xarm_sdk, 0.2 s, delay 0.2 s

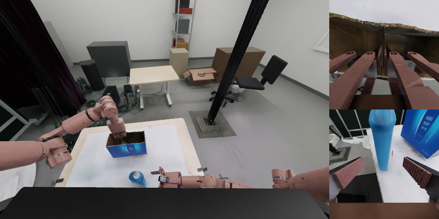R 249 83 101, 13 86 -50, 99 -15 -1, 81. L 476 282 168, -1 1 -100, 24 -97 -1, 5. Base. Camera 57 0 834, 74 0 -68, 0 -100 1
right.set_servo_cartesian([248.5, 83.4, 101.3, -178.3, -60.0, 79.6])
right.set_gripper_position(847)
left.set_servo_cartesian([475.8, 281.9, 168.4, -179.3, 0.5, 13.9])
left.set_gripper_position(48)
base.move(0.0, 0.0, 0.0)

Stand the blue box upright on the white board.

right.set_servo_cartesian([248.8, 83.3, 101.4, -178.3, -59.9, 79.6])
left.set_servo_cartesian([476.3, 280.5, 154.8, -180.0, 0.5, 14.1])
left.set_gripper_position(0)
